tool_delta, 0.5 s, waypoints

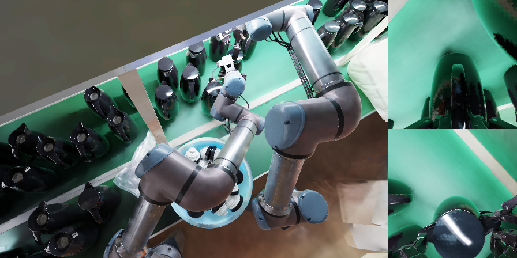R 202 788 674, 0 100 0, -26 0 -96, 87. L 192 859 610, 13 71 69, -98 0 18, 19. Camera 1016, 0 94 34, 100 0 0

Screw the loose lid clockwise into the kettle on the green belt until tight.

R504501519500500500497 L500500500500500500481
